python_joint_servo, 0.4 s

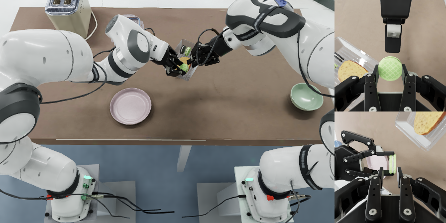R joints 1 -14 17 -138 60 121 -19, 414 -92 179, -5 70 -71, 5 -71 -70, 28. L joints -24 -1 -23 -131 -65 148 93, 413 -53 143, 5 -69 -72, -100 -10 2, 43. Camera -167 9 911, 45 0 -89, 1 -100 1
right.servo_j([0.023, -0.237, 0.301, -2.403, 1.049, 2.117, -0.336])
right.gripper.move(0.028)
left.servo_j([-0.410, -0.022, -0.403, -2.285, -1.133, 2.581, 1.617])
left.gripper.move(0.043)

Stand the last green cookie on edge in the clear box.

right.servo_j([0.023, -0.235, 0.301, -2.399, 1.048, 2.115, -0.336])
left.servo_j([-0.437, -0.036, -0.375, -2.283, -1.151, 2.567, 1.658])
